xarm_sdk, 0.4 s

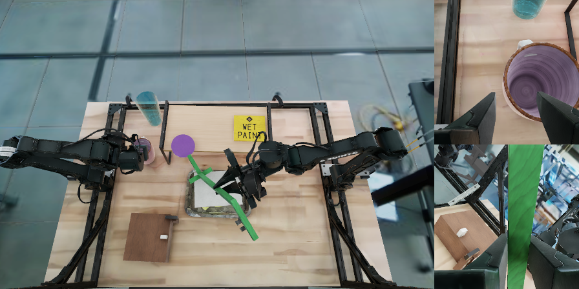R -94 -2 287, -39 91 -17, 67 40 63, 15. L 97 334 129, 58 -2 -82, 1 -100 3, 34. Camera -300 -7 1038, 42 1 -91, 0 -100 -1
right.set_servo_cartesian([-93.9, -2.5, 286.8, 105.0, -49.5, -168.2])
right.set_gripper_position(155)
left.set_servo_cartesian([97.4, 334.2, 129.2, 177.9, -35.2, 1.8])
left.set_gripper_position(356)

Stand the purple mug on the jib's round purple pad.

right.set_servo_cartesian([46.6, 10.4, 333.6, 121.9, -62.9, -214.6])
right.set_gripper_position(0)
left.set_servo_cartesian([97.3, 334.3, 129.1, 178.0, -35.1, 1.8])
left.set_gripper_position(371)
